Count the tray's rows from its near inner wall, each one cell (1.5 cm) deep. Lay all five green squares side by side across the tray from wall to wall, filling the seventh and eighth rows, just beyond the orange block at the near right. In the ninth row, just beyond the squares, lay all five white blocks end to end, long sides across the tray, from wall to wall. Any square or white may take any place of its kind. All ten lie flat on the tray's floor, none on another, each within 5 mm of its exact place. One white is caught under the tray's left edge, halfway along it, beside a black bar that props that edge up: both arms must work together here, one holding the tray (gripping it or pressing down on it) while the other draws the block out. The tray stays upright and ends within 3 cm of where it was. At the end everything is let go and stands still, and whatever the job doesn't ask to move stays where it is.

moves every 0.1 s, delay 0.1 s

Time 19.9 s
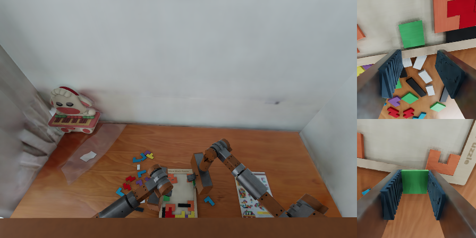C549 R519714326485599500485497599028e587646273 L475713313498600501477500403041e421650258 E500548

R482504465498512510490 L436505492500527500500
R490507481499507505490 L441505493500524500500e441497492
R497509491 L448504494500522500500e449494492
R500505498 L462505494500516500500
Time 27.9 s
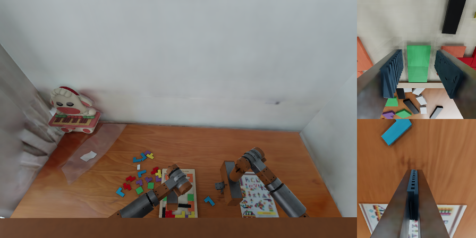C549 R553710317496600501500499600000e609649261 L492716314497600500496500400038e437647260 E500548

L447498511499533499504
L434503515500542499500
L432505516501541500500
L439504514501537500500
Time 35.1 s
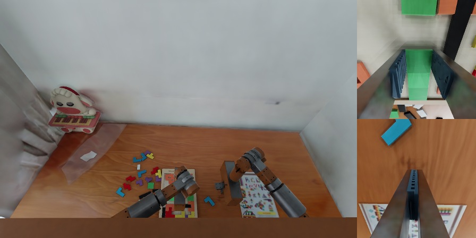C549 R553710317496600501500499600000e609649261 L499719315497600501500501400028e444644261 E500548

L500500500500500500510
hold
hold
hold
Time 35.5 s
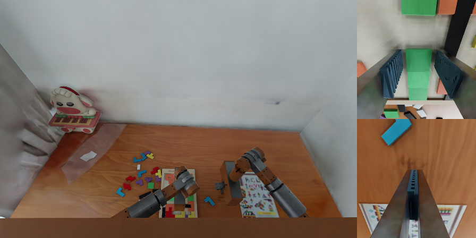C549 R553710317496600501500499600000e609649261 L499719315497600501500501400038e444644261 E500548

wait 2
L500494500
L500488500
L493488503500491500500
L486489506500483500500
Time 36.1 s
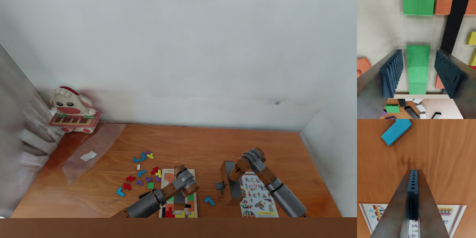C549 R553710317496600501500499600000e609649261 L499716315497600500502500400038e444644261 E500548

L475495510500470499504
L467500513500459499500
L463503513500456499500e492505492
L463503514501456499500e492504494
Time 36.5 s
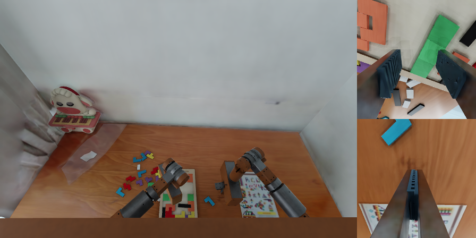C549 R553710317496600501500499600000e609649261 L489714319497600500542501409042e443645257 E500548

L462503515501456500500
L463503514500456500500
L467503512500461499500
L472502511500466499500e497501500
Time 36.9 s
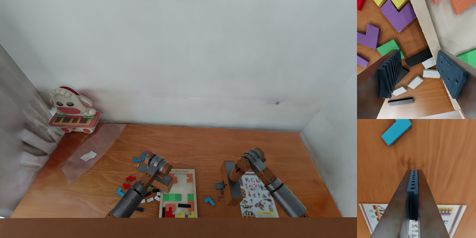C549 R553710317496600501500499600000e609649261 L471715325498600499592501461042e442646254 E500548

L479504508500474500500e494501503
L483505507500481500500
L491507504500490500500
L497508501
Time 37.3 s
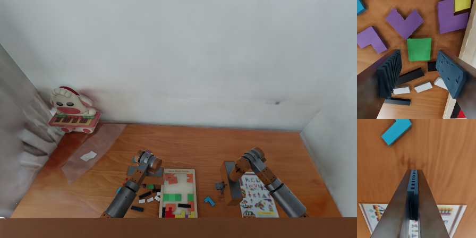C549 R553710317496600501500499600000e609649261 L463717327499600499600501495042e441647254 E500548

L500505500
Le494502502
Le494502501
hold
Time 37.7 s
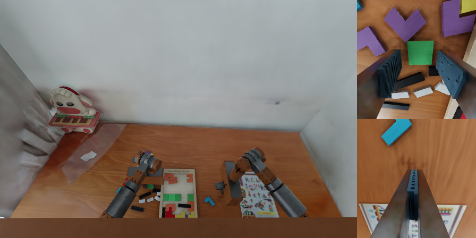C549 R553710317496600501500499600000e609649261 L463719328499600499600501497042e440647254 E500548

hold
hold
L501500502
L503501504
L502503503
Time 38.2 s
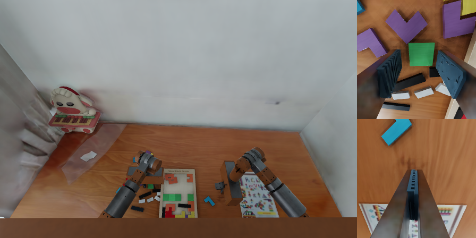C549 R553710317496600501500499600000e609649261 L463719328499600499600501497042e440647255 E500548

L501505501
L500504500e493502502
Le493502502
hold
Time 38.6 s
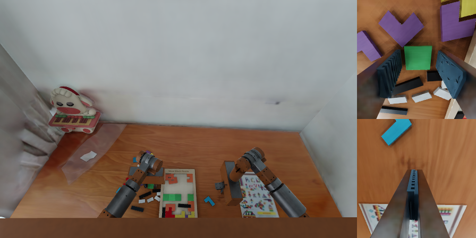C549 R553710317496600501500499600000e609649261 L464721329499600499600501497042e439647256 E500548

hold
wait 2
L500501500
L500501500500500500479
L500500500500500500479
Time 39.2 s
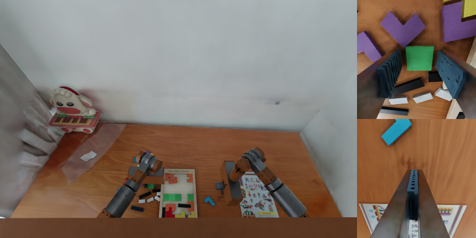C549 R553710317496600501500499600000e609649261 L464721329499600499600501497042e438647256 E500548

L500500500500500500487
L500500500500500500493
L500500500500500500493
L500500500500500500493
L500494500
L500488500
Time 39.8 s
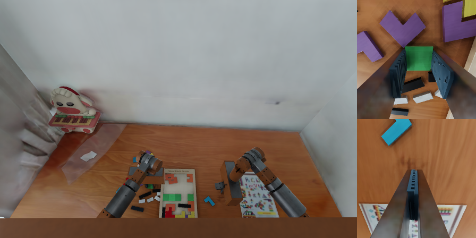C549 R553710317496600501500499600000e609649261 L464721329499600499600501497028e438647256 E500548

L508484498501508499490
L517483495502516498490
L529490490503529496490e487505497
L539498486504540495490e482506499
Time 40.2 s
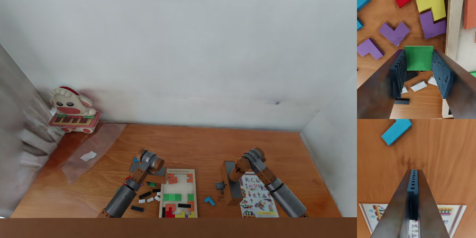C549 R553710317496600501500499600000e609649261 L469714328502600501598499479028e438647256 E500548

L540501485505543496490
L541501484505543496490
L542501484505543495490
L541500484505543495490
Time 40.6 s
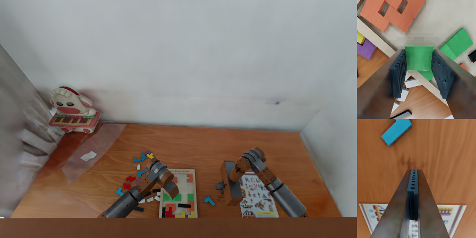C549 R553710317496600501500499600000e609649261 L487714321511599503565495424028e432649257 E500548

L538500486505540496490
L535500488504536496490
L527501491503528497490
L520503494503522498490e509497504
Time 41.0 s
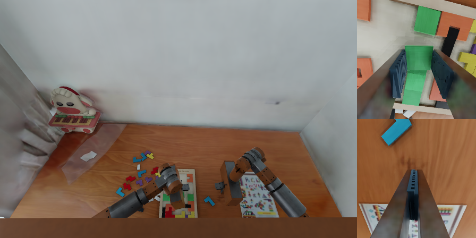C549 R553710317496600501500499600000e609649261 L503714315520598500514498401028e430648263 E500548

L511506497502512499490e511499495
L505507498
L501505499
hold
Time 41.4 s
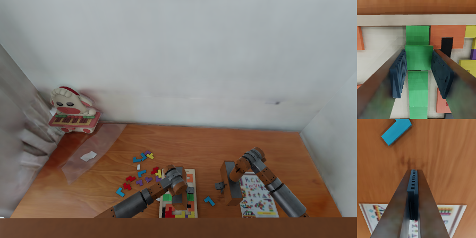C549 R553710317496600501500499600000e609649261 L508716314521598500498500400028e433647263 E500548

hold
hold
L499503500
L499505499500499500490
L497505499
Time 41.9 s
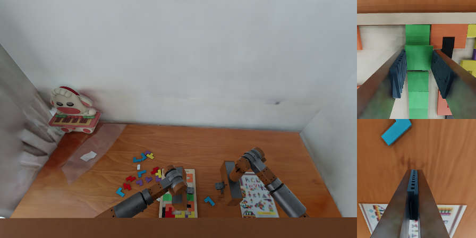C549 R553710317496600501500499600000e609649261 L508717314521598500498500400028e433647263 E500548

L496504499e504501491
L496502500e505501491
L497500499
L498500500
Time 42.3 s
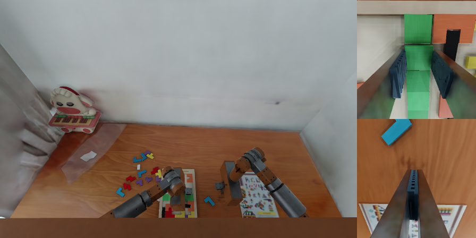C549 R553710317496600501500499600000e609649261 L506719314521598500499500400028e433648261 E500548

hold
hold
hold
L499500500
L498500500
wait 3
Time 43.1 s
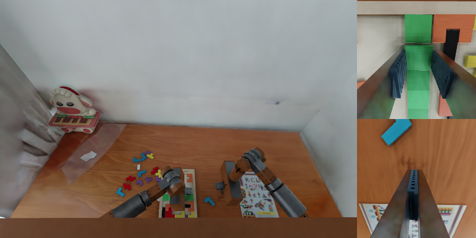C549 R553710317496600501500499600000e609649261 L506718314521598500499500400028e433648260 E500548

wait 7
L500501500500500500514
L500500500500500500510
hold
hold
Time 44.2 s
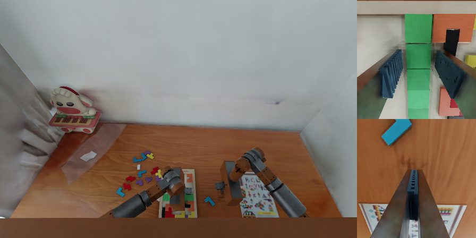C549 R553710317496600501500499600000e609649261 L506718314521598500499500400039e433648260 E500548

hold
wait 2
L499494500
L499487500
L486487511499488501500
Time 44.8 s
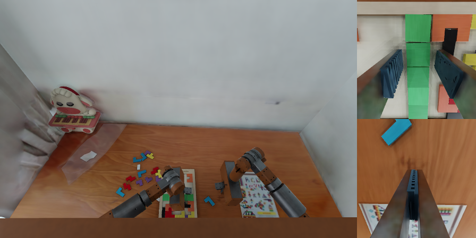C549 R553710317496600501500499600000e609649261 L505717314521598500499500400038e433648260 E500548

L472490521497476502500
L456496531496465503489
L446501538496457504489
L442503540495455505494
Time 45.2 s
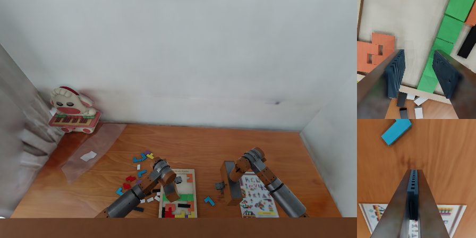C549 R553710317496600501500499600000e609649261 L490714324517599503539497408031e432648260 E500548

L442502541495455504500
L443501542495455504500
L443502541495455505500
L447501539496458504500
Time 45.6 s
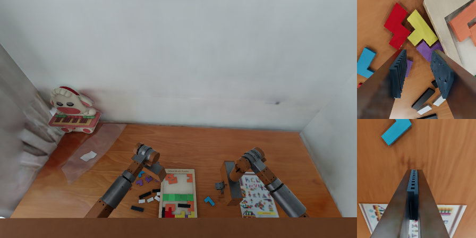C549 R553710317496600501500499600000e609649261 L465716341506600503589496455028e433646265 E500548

L451500536496462503500
L462502528497470503500
L472503522498477503500
L485506512499488501500
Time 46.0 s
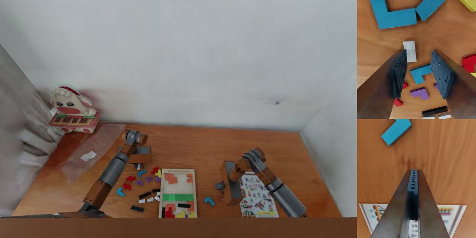C549 R553710317496600501500499600000e609649261 L446717354500600500600500505028e433641276 E500548

L495508505
L499505501
hold
hold
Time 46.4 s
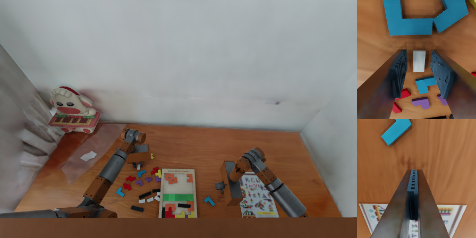C549 R553710317496600501500499600000e609649261 L444719356499600499599501512028e433640279 E500548

hold
L500502501
L500503502
L500504501
L500505501
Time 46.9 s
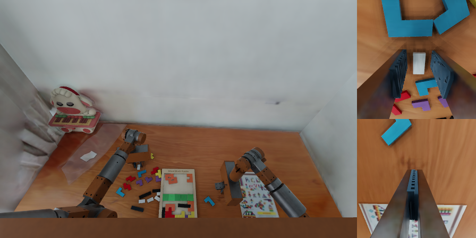C549 R553710317496600501500499600000e609649261 L444720356499600499599501512028e433640279 E500548

L500503500
hold
hold
hold
L500500500500500500480
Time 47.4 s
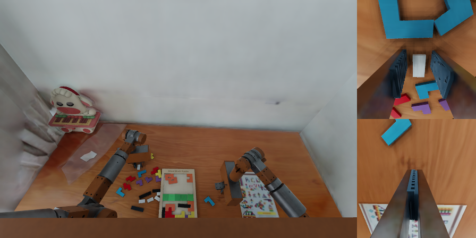C549 R553710317496600501500499600000e609649261 L444721356499600499599501511028e432640280 E500548

L500500500500500500480
L500500500500500500489
L500500500500500500495
L500500500500500500495
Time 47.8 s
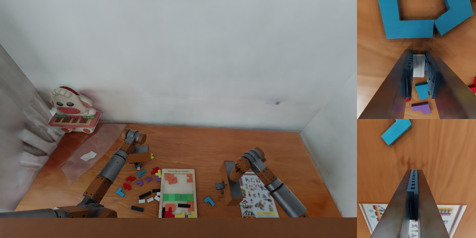C549 R553710317496600501500499600000e609649261 L444721356499600499599501511013e432640280 E500548

hold
L500493500
L500486500
L508482494501509499490
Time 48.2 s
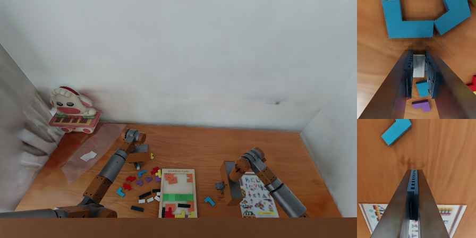C549 R553710317496600501500499600000e609649261 L444720356499600499599501512013e432640280 E500548

L516481487502518498490
L529489476504531497490
L538498467505542496490
L541503462504545496490
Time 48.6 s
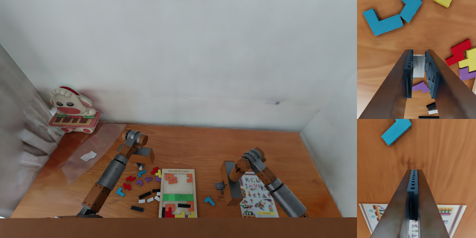C549 R553710317496600501500499600000e609649261 L450712353502600503599498484013e433643274 E500548

L540501463504545496490
L540501463505546495490
L540501463505546495490
L537501465504543496490
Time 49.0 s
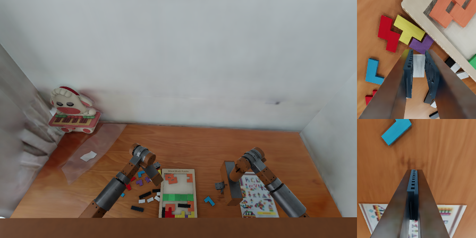C549 R553710317496600501500499600000e609649261 L469713337512599505565495424013e427648263 E500548

L535501468504540497490
L527502475504532497490
L521503480503525497490
L511506489502513499490
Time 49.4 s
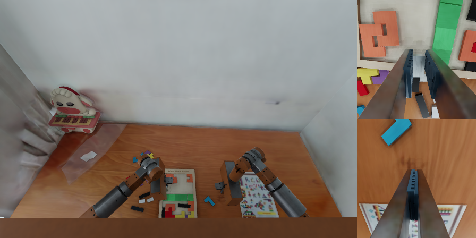C549 R553710317496600501500499600000e609649261 L485713323520598500507499400013e422650261 E500548

L504508496500503500490
L501505499
hold
hold
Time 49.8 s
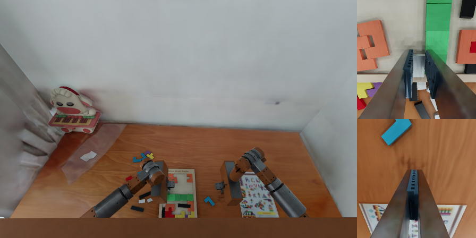C549 R553710317496600501500499600000e609649261 L486716321521598500499500400013e421650261 E500548

hold
L501503500
L502506500
L500505499
L497502498
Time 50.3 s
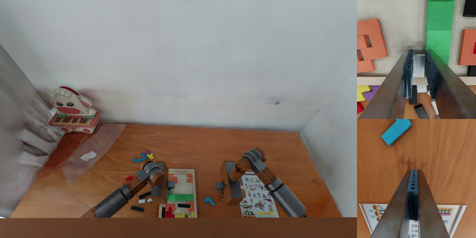C549 R553710317496600501500499600000e609649261 L487717321521598500500500400013e421650261 E500548

L498500498
hold
hold
hold
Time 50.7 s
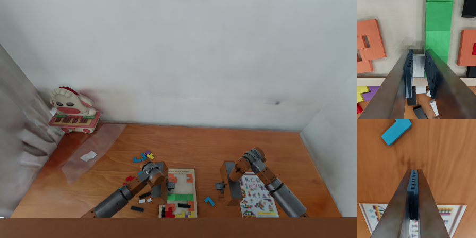C549 R553710317496600501500499600000e609649261 L487717320521598500500500400013e421650260 E500548

L500500500500500500514
L500500500500500500507
hold
hold
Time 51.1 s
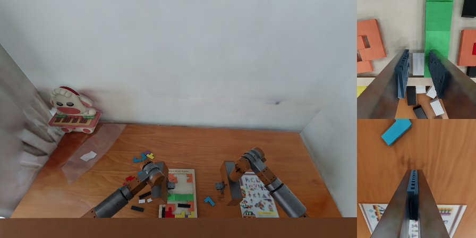C549 R553710317496600501500499600000e609649261 L487717320521598500500500400021e421650260 E500548

hold
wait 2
L500495500
L500489500
L489489497500493504500
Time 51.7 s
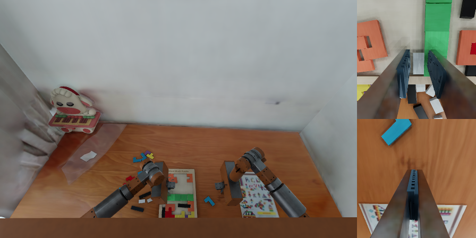C549 R553710317496600501500499600000e609649261 L487716320521598500500500400020e421650260 E500548

L477492493499486507500
L467500488498480510500
L460507486497475512500
L466510487497479510500
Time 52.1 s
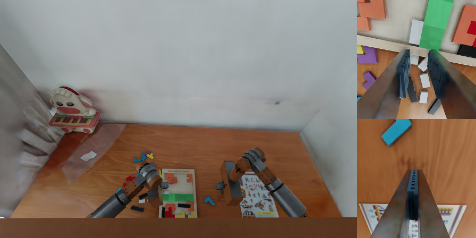C549 R553710317496600501500499600000e609649261 L475714317508600501523499403020e421651255 E500548

L476509491498485508500
L488509495499493504500
L497509498
L499505499
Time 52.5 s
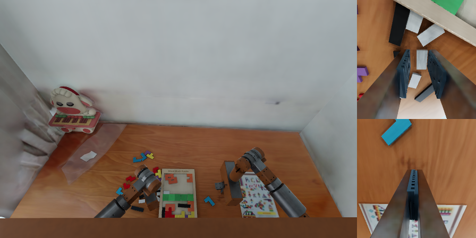C549 R553710317496600501500499600000e609649261 L466717314499600500541500409020e422652251 E500548

hold
hold
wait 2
L501502499
L503505498
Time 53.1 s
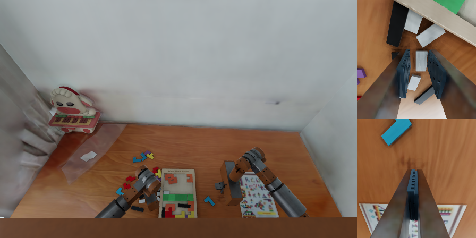C549 R553710317496600501500499600000e609649261 L466718314499600500541500409020e422652250 E500548

L502506498
L500505499
L500503500
hold
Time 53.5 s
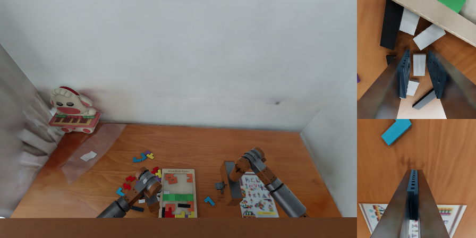C549 R553710317496600501500499600000e609649261 L467720313499600500541500409020e422652250 E500548

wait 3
L500501500
L500502500
L500501500500500500488
L500500500500500500488
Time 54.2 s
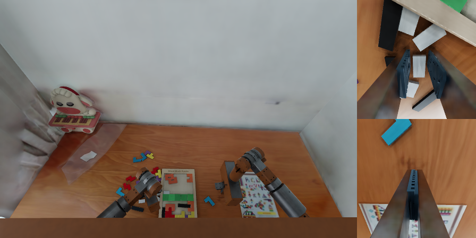C549 R553710317496600501500499600000e609649261 L467721313499600500541500409017e422652250 E500548

L500500500500500500494
L500500500500500500495
hold
hold
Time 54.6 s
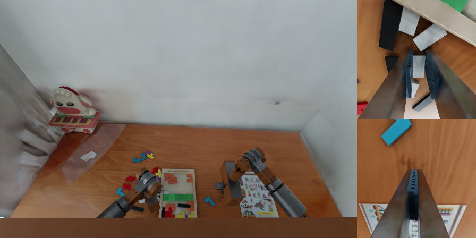C549 R553710317496600501500499600000e609649261 L467721313499600500541500409013e422652250 E500548

L500493500
L500485500
L514481504501506497490
L528481508502512494490
L544489513503519490490
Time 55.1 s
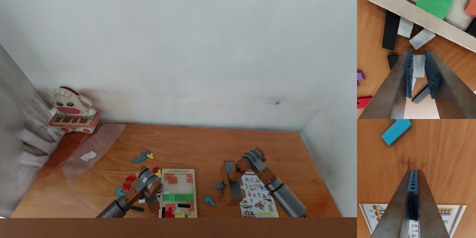C549 R553710317496600501500499600000e609649261 L470716313501600500536499407013e423652251 E500548

L556496516503524487490
L547500514502521489490
L536501512502517492490
L519505506501509496490
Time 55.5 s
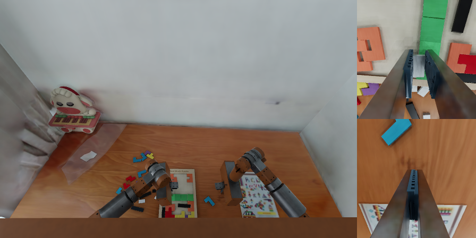C549 R553710317496600501500499600000e609649261 L491714319519598500505499400013e426650259 E500548

L507507503
L502504501
hold
hold
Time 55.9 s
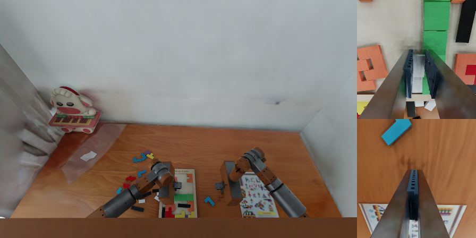C549 R553710317496600501500499600000e609649261 L494717320520598499500499400013e427649262 E500548

hold
L503501501
L505502503
L502503502
L499504500
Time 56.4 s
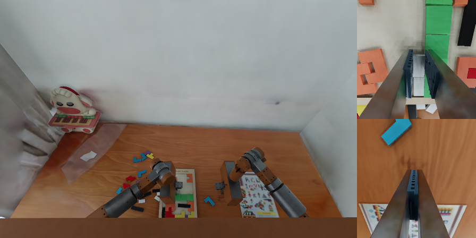C549 R553710317496600501500499600000e609649261 L495717320520598499500500400013e427648263 E500548

L497502499
L495500499
L497500499
hold
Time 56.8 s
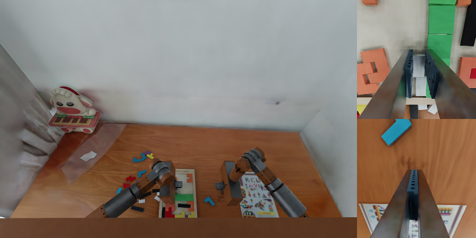C549 R553710317496600501500499600000e609649261 L495717321521598500500500400013e427649263 E500548

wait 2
L499501499
L498501498
L497502497
L497502497
L498501498
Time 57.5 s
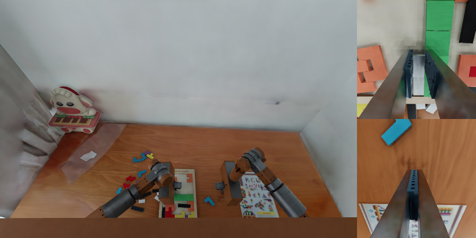C549 R553710317496600501500499600000e609649261 L494718320521598500500500400013e426649262 E500548

hold
hold
hold
L500500500500501500514
L500500500500501500507
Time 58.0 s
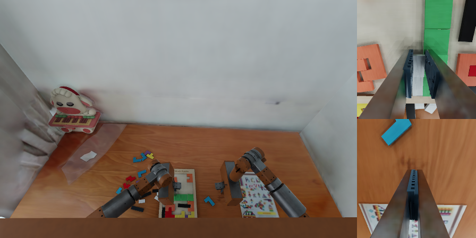C549 R553710317496600501500499600000e609649261 L494718320521598500500500400015e426649262 E500548

hold
hold
hold
hold
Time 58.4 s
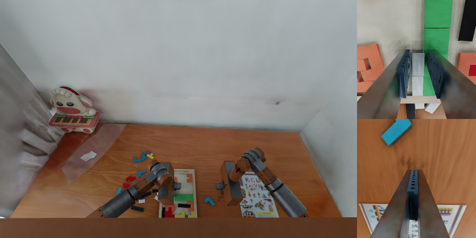C549 R553710317496600501500499600000e609649261 L494718320521598500500500400020e426649261 E500548

hold
L500494499
L500487499
L485488497500498502500
L470491494500496505500
L452499489500494508510
